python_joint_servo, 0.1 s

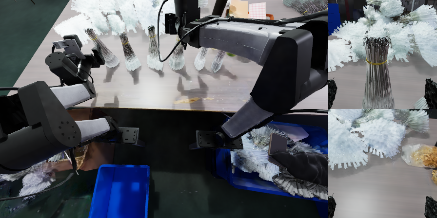R joints 32 99 76 -1 25 10, 478 -39 251, 93 7 -37, 8 -100 1, 89. L joints 29 69 19 50 23 0, 346 362 217, 100 9 -1, 9 -100 2, 90. Camera -73 -1 560, 37 4 -93, 5 -100 -2
right.servo_j([0.556, 1.721, 1.326, -0.014, 0.440, 0.174])
right.gripper.move(0.089)
left.servo_j([0.508, 1.210, 0.333, 0.865, 0.409, -0.008])
left.gripper.move(0.090)

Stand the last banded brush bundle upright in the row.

right.servo_j([0.626, 1.557, 1.208, -0.077, 0.521, 0.218])
right.gripper.move(0.090)
